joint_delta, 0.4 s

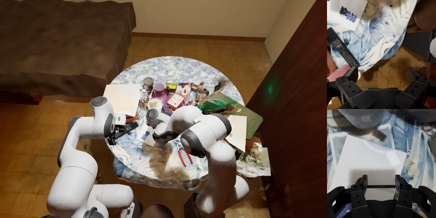R joints 23 26 8 -124 -39 158 30, 512 43 59, 27 -4 -96, -18 -98 0, 48. L joints 0 -40 1 -154 1 112 44, 324 274 297, -4 0 -100, -100 -1 4, 85. Camera -126 4 1250, 56 -1 -83, -2 -100 0

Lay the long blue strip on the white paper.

R364554644595712341258499
